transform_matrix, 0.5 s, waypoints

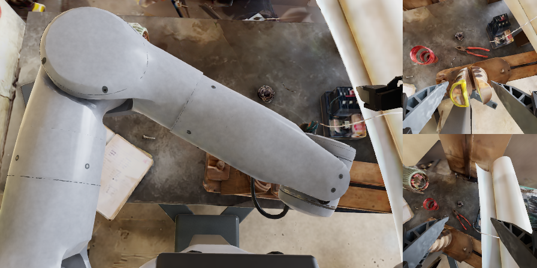R 347 -295 372, 53 16 -84, 27 -96 -1, 82. L 226 -145 240, 25 -7 -96, -30 -95 -1, 83. Camera 110 25 904, 25 0 -97, 2 -100 0
right matrix: 0.808 0.268 0.525 0.347 0.217 -0.963 0.159 -0.295 0.548 -0.014 -0.836 0.372; gripper: 0.082
left matrix: 0.919 -0.304 0.253 0.226 -0.295 -0.953 -0.073 -0.145 0.263 -0.007 -0.965 0.240; gripper: 0.083

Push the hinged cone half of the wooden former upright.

left matrix: 0.920 -0.302 0.250 0.226 -0.293 -0.953 -0.072 -0.144 0.260 -0.007 -0.966 0.238; gripper: 0.065
